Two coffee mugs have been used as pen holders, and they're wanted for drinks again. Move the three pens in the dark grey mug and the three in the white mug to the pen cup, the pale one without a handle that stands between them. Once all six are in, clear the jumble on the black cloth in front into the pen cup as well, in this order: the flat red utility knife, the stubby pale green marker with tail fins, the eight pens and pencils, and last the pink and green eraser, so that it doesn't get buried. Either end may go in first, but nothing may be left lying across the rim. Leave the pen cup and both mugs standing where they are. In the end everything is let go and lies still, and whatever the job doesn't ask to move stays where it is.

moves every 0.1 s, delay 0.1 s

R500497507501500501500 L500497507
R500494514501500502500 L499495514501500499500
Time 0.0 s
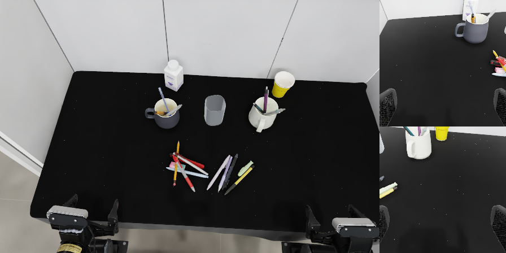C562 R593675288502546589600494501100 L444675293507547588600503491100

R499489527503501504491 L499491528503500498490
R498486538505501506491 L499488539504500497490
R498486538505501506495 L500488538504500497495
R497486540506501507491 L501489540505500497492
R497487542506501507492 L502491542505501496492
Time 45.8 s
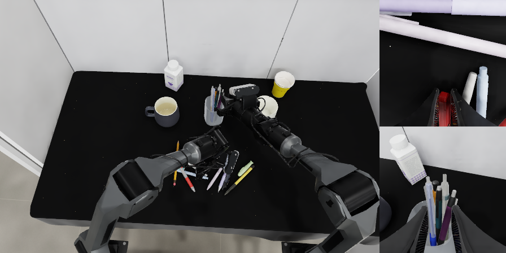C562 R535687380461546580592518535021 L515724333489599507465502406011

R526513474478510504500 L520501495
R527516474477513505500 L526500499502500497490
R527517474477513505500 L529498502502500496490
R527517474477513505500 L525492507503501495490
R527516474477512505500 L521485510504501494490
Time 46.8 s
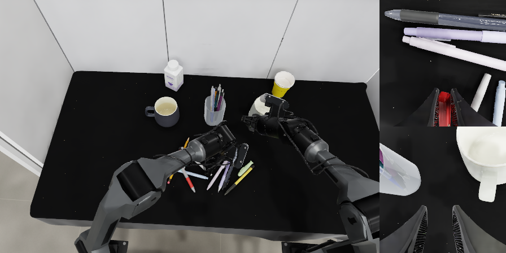C562 R557698362476581554592537485024 L523716338498599514468513406011

R514515472477514505500 L505460520509483482490
R506515471477513504500 L505461521509482481490
R499514471476513503500 L506460521509482481490
R494515472476513502500 L506459521508482480490
R492516471476513501500 L506459521508483480490
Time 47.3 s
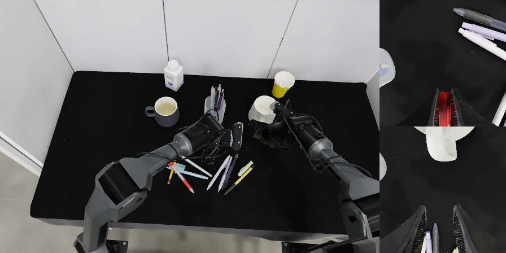C562 R561705351480592533583533456025 L523705347513596527495527404011

R491517470476512499500 L506458522508483479490
R491517470476511498500 L505457522508483479490
R491515471477511496500 L505457521508483478490
R492515471477511495500 L505456521508484478490
R494511476482509496500 L505455522507484477490
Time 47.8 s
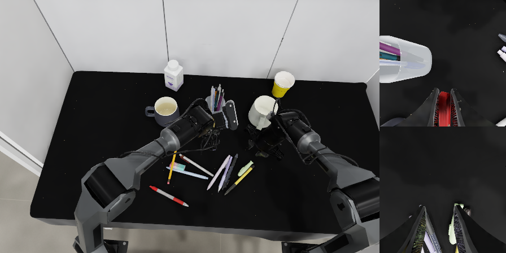C562 R558712342485599507573516434025 L523693356526588540525534409011

R496507481486506496500 L505454522507485477490
R497503488491503498500 L505453522508485476490
R497500491494500499500 L505451523508486475490
R498499493496499499500 L505449523508486475490
R498498494497499499500 L505450523508487475490
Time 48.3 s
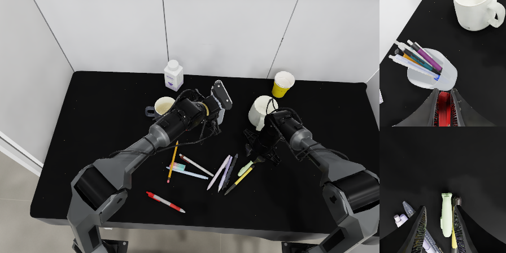C562 R558714338488599496568505427025 L523682365538576553551530420011

R497498494 L505450523508487474490
R498498495 L505448523509488473490
R499499496 L504454523509489473490
R499500497 L503460523509489473490
L503469522508491473490
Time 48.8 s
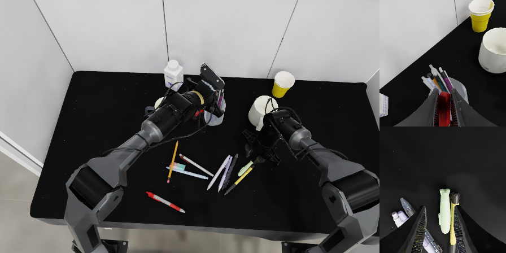C562 R557714336489599494568503427025 L523671375547560565572517433011

L503475519507492475490
L503479515506495479490
L504481513505495482490
L504484511505496485490
L504486510504496487490
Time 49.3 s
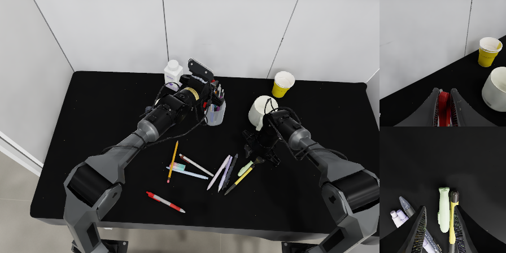C562 R557714336489599493569502427025 L523668382553543573581501441011

L503486510504497488490
L503485508504498490490
L503485507505498490490
L503485507505498489490
L503486505504498491490
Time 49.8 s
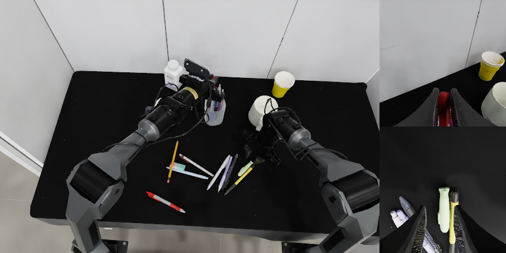C562 R557714336489599493569502427025 L523668386554536576583493445011

L503486503504499494490
L503486501503499496490
L503485501503500496490
L503486500503500496490
L503486500503500497490
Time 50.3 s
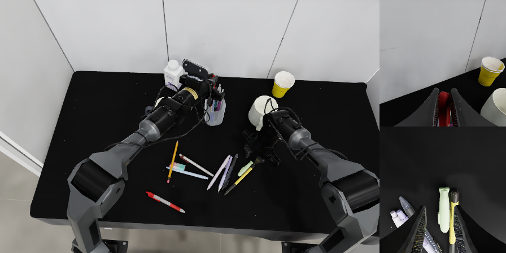C562 R557714336489599493569502427025 L523668387554533577583490446011

L502487500503500497490
L502489500502500498490
L502490500
L502493499
L501496498
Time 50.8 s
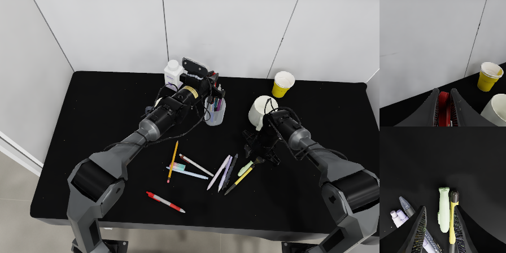C562 R557714336489599493569502427025 L523666388555531578583489446011

L501498498
L501498499
L500498499
hold
hold
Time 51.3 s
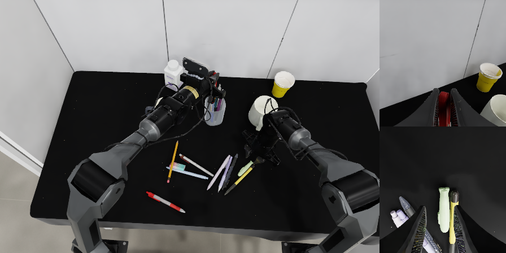C562 R557714336489599493569502427025 L524665387555530578583489446011

hold
hold
hold
R503503503503500497500 L500508500500500499505
R506506506506500495500 L500515500501499498500
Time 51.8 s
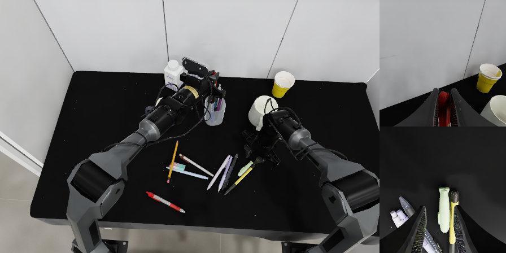C562 R557714336489599493569502427025 L524665387555530578583489446011

R509511510510500491500 L499529499501499497508
R512516512512500488500 L498540499
R509512510510500491500 L498534500
R506515507506500495500 L498538500
R503519504503500497500 L497543500
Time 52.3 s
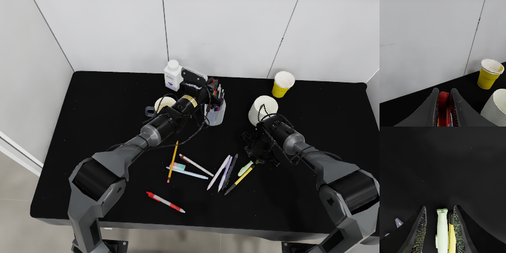C562 R560718339502600503569501428025 L523673386555527579583488446011

R502516502 L497536500
R500512500500499500500 L497536501
R499509499499499502500 L496534502
R496507496497499505500 L496530503
R492506492495499507500 L496528503
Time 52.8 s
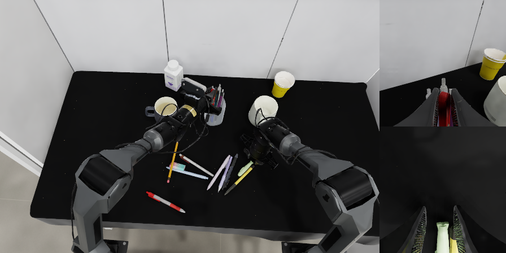C562 R560723339503600504569500428025 L523685385556527579583487446011

R491505490492499509500 L497520502
R491505488491500510500 L497515502
R492504490492500509500 L496511502499499501514
R493503491493500507500 L496511502499499501512
R495503492494500504500 L496511502498499501506
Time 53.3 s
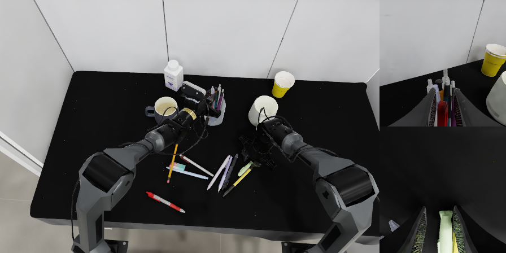C562 R557724337492600496570503428025 L523688386556526579583487446020

R498504494496500502500 L496512501
R500504496497500501474 L494508498
R500504496497500501474 L493503494
R500504498498500501488 L490495485499500501500
R500503498499500501490 L486486478500500502500
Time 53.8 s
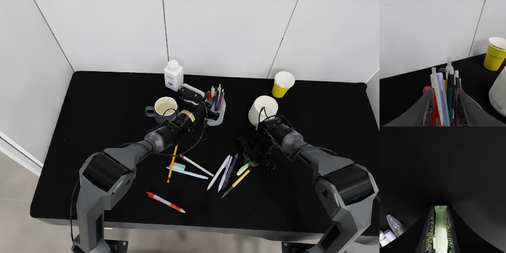C562 R556724336490599493569502428011 L521691384555529578583487446023

R500503498499500501490 L486487471499502507500
R500503498499500500490 L487493466497504512500
R500498498 L490504462494507517500
R500493498 L492512459492509520500
R500483499500499500490 L492515458491510522500
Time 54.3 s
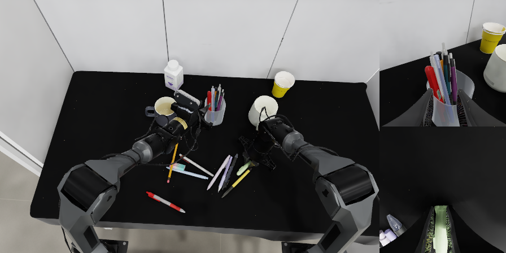C562 R556724336489599493569502428011 L515689373554539575582496443023

R499472500501498501490 L492515457492512523500
R496466507507494503490 L492514457492513523500
R492463513512491505490 L491514458492513522500
R489464518517488506490 L491514458492514522500
R487466521519486506490 L490515458493514522500
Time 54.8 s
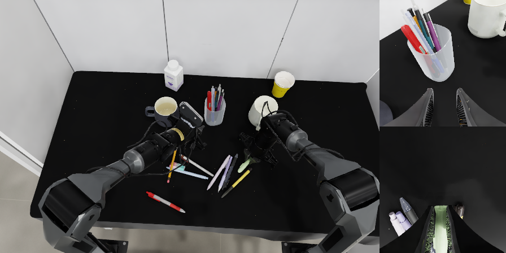C562 R555716337487599496574506433011 L512694357550561561570512430023

R485467524522485506490 L490515458493514522500
R484466527524485506490 L490514459494513522500
R484465528525485506490 L489513460494513522500
R484465527525485506490 L488513460494514522500
R484464527525485505490 L487513461493515521500
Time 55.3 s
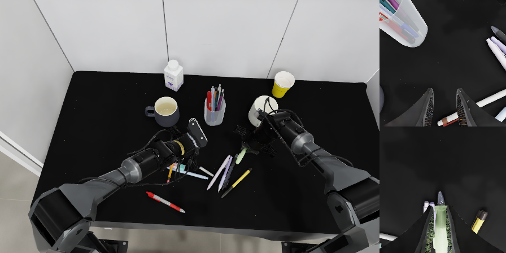C562 R550708344480597515584525453011 L508700341540579547550524417023

R484463526525486504490 L487513461493516521500
R484463526526486503490 L488512461493516520505
R484462526527486503490 L488512461493517520505
R484462526527487502490 L487511463493517519500
R484462525527488502490 L487511463493518519500
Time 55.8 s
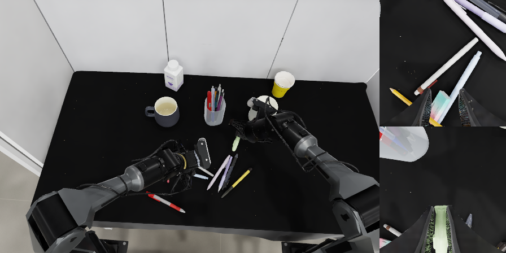C562 R544699354471588537590538480011 L504705326526591532523526406027

R485462524527488501490 L487510464493518518500
R485462524528489500490 L487510464493519518500
R486461524528490499490 L486511465493519518500
R486460524528491498490 L486512465492519518500
R486461523529491497490 L486513465492520518500
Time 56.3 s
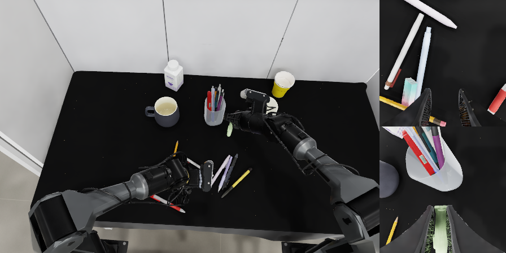C562 R538690364464574557591540506011 L501708313512597520493521402027

R486462523529491497490 L486513465492520518500
R485468523529491497490 L486513466492520517500
R485475523529491497490 L486512468492519516500
R485482522528492497490 L487510475493515513500
R485485520525493498490 L489507481495510511500
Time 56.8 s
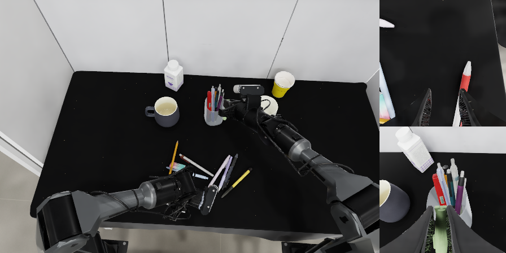C562 R534682373459553574591529529011 L498712302497599511464510407027

R488485515521494498490 L491505486496506508500
R490484512519496499490 L492503490497503506500
R491484510516497500490 L493502493497502505500
R492484508515497500490 L493502494497501504500
R492485507514497500490 L494502495498501504500
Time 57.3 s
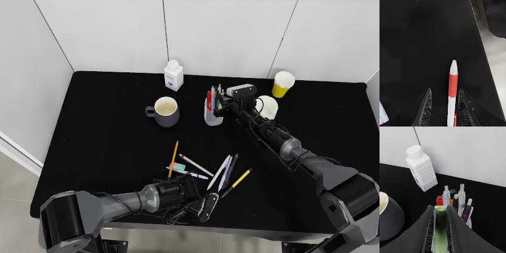C562 R530682380456538581590518541011 L497713299493599509457506410027

R493485505512498500490 L494502495498500504500
R493485505512498500490 L495502495498500503500
R493485506512497500490 L497501497
R495485504510498501490 L498500498
R496485502507499501490
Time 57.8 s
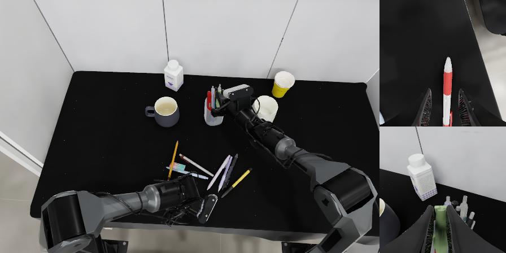C562 R528683382454530584589511544011 L496714298490599508457503410027

R497484500506499501490
R498485500505499501490
R498484499505499502490
R498484500505499502490
R498486500504499502490
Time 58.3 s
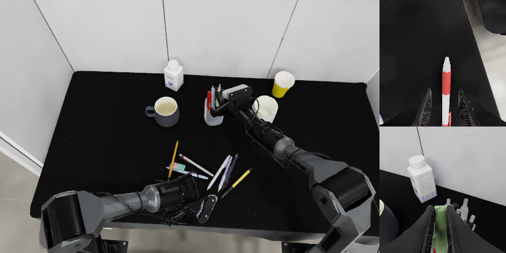C562 R527682383454528584589509545011 L495714298490599507457502410027

R499489499503499502490
R499491499
R500493499
R500496500
hold
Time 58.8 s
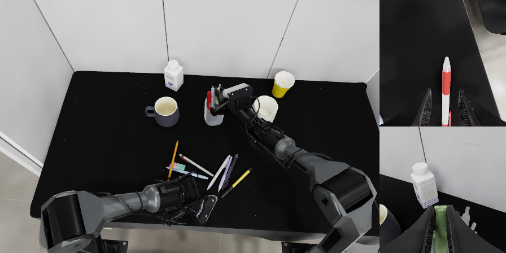C562 R527679383453525585588509546011 L495714298490599507457502410027

hold
hold
R500506500501501501505 L500506500
R500513500502501503500 L499513499500501500500
R500526499502501504508 L499521500
R500541498500501503500 L501527501501502499500
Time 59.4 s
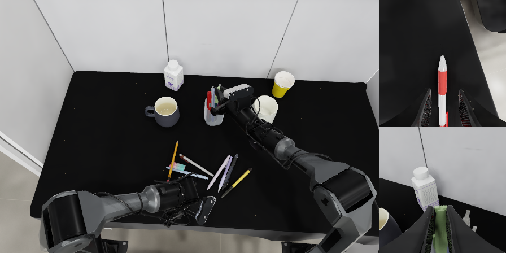C562 R527679383453521586588510546011 L494716297488599507457501410027

R500544497 L502525502
R499541497 L503522504
R499531498 L504515504
R500525498 L504510505
R501518499 L503506505
